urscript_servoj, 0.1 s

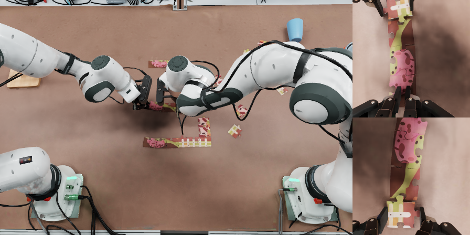R joints 39 40 18 -103 -17 139 -24, 358 10 17, -1 -1 -100, 100 1 -1, 54. L joints 16 36 -46 -141 34 170 44, 368 168 16, -5 -36 -93, -98 18 -1, 12. Camera -87 6 1038, 35 2 -94, 1 -100 -2
servoj([0.6835, 0.6949, 0.3152, -1.7992, -0.2886, 2.4296, -0.4192]) # right
rq_move(99) # right
servoj([0.2802, 0.6232, -0.8083, -2.4591, 0.5926, 2.9729, 0.7718]) # left
rq_move(221) # left

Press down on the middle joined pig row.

servoj([0.6866, 0.7037, 0.3098, -1.8032, -0.2852, 2.4512, -0.3877]) # right
rq_move(132) # right
servoj([0.2766, 0.6279, -0.8036, -2.4606, 0.5937, 2.9714, 0.7722]) # left
rq_move(220) # left
